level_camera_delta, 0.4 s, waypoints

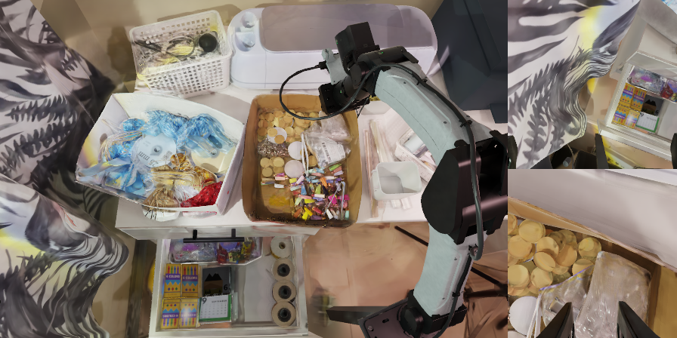R 184 666 447, -15 94 31, 95 5 30, 29. L -392 459 -16, -18 88 44, 92 0 39, 98. Camera 776, 0 92 39, 100 0 0

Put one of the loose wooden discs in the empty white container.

R397500454500483493505 L500500500
